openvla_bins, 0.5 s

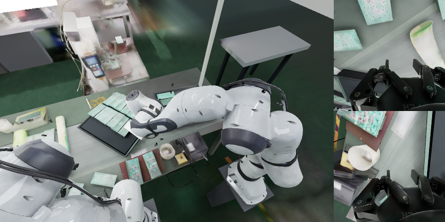R -88 133 949, 18 59 79, -78 -40 48, 56. L -531 299 861, 14 28 95, -97 -15 18, 62. Camera 956, 0 -59 -81

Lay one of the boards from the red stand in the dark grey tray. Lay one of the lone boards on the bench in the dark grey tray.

129 164 102 123 78 78 201 138 176 99 130 117 118 215
